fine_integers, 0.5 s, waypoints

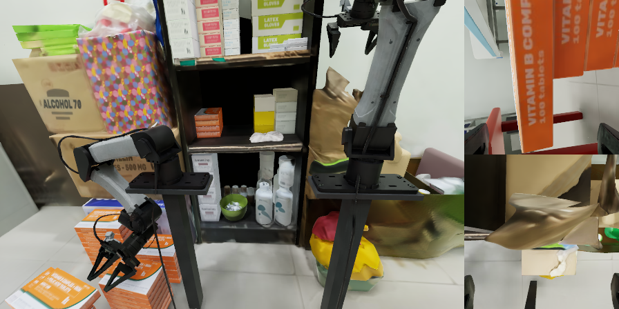R 273 -268 829, 45 1 -89, 3 -100 0, 98. L -110 438 276, -90 36 -24, 22 -8 -97, 75. Camera -409 2 788, 91 14 -39, 12 -99 -6
27267,-26823,82862,-30549,-435,-7208,9820,-10990,43750,27601,-15639,-10686,8300,7522

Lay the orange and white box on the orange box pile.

27267,-26821,82867,-30548,-436,-7211,9820,-15877,44926,27651,-13509,-12298,10779,7536
